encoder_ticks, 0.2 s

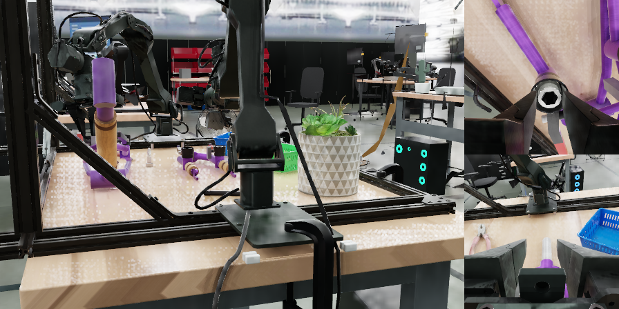R joints -9 105 53 40 -13 -174, 40 55 177, -8 97 -23, 99 5 -13, 32. L joints -37 121 101 -54 -12 174, -261 61 108, -1 -32 -95, 88 -46 15, 20. Camera -283 -1223 269, 30 94 -17, 95 -30 0
1947,3242,2652,2507,1901,65,32,1631,3425,3194,1431,1912,4026,20

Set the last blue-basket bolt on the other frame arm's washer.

1947,3242,2652,2507,1901,65,32,1631,3425,3194,1431,1912,4027,16
